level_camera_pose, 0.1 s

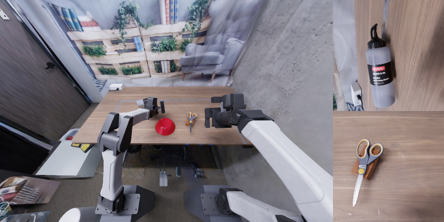R 257 454 308, 0 77 64, 100 0 0, 74. L -184 550 565, -18 53 83, 11 85 -52, 73. Camera 642, -1 73 68, 100 2 0
R564613327500577564600500500074 L454637391482553583511585448073

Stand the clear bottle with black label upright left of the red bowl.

L448637399470552580520586452074
